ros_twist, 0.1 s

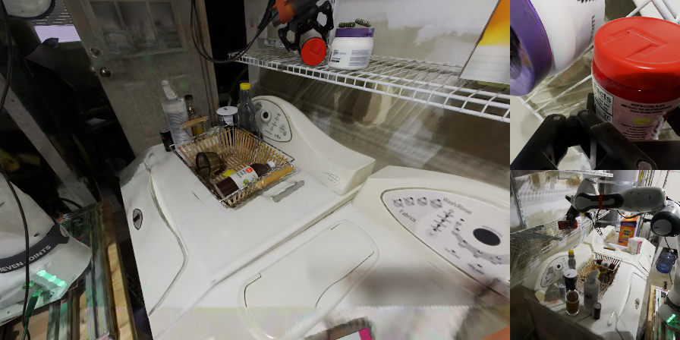R 813 -74 339, 55 -1 -83, -62 66 -42, 65. Camera 274 -544 437, 44 66 -60, 81 -58 -4

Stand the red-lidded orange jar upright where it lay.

twist: {linear: {x: -0.019, y: 0.020, z: 0.064}, angular: {x: -0.49, y: -0.17, z: -0.18}}
gripper: {position: 0.024}
